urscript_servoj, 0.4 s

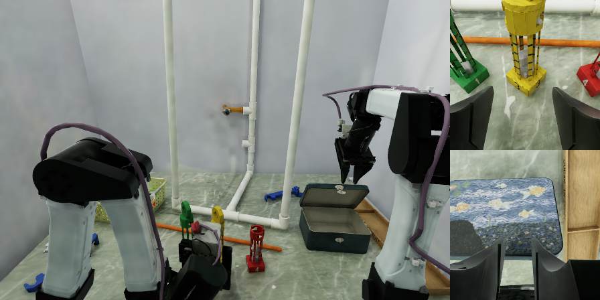R joints -9 94 91 -64 -2 -3, 343 -356 191, 39 -4 -92, -9 -100 0, 26. L joints -91 107 22 56 -79 -27, 163 35 49, 98 -17 -9, -17 -99 -1, 64. Camera -321 -11 520, 94 3 -35, 3 -100 0
servoj([-0.1582, 1.6380, 1.5803, -1.1218, -0.0286, -0.0586]) # right
rq_move(181) # right
servoj([-1.5949, 1.8589, 0.3802, 0.9815, -1.3757, -0.4685]) # left
rq_move(72) # left

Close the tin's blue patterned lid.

servoj([-0.1400, 1.5253, 1.3780, -1.0154, -0.0350, -0.0767]) # right
rq_move(218) # right
